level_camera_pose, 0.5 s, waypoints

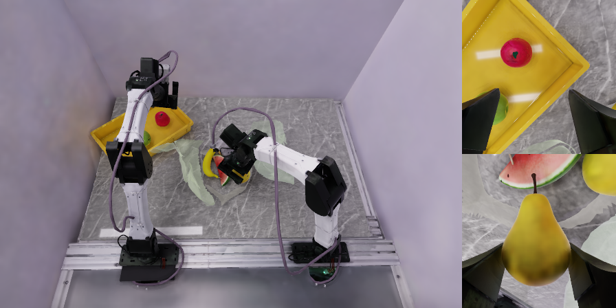R 70 875 426, -20 97 13, 52 -1 86, 68. L -245 782 686, 4 80 60, 100 1 -8, 85. Camera 970, 3 86 51, 100 -4 0
R517719357480597513552499586068 L439696421504580560600501492085

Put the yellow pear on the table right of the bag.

R544682358481597517564498577044 L477702401514594532567515427086
